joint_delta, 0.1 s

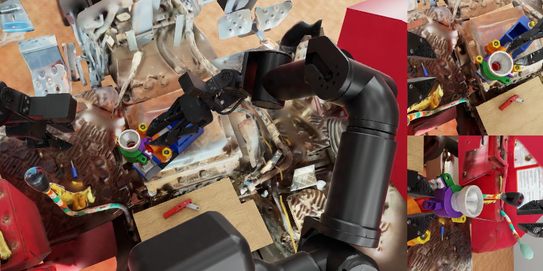R joints 55 -147 -17 -97 -91 -35 39, 455 -41 264, -1 87 -49, 100 2 0, 24. L joints 35 140 41 -101 51 10 -60, 484 147 359, 7 -27 -96, -90 40 -18, 28. Camera 7 4 1167, 41 -16 -90, -38 -93 0

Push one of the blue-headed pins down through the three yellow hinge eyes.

R477524515496501503525499
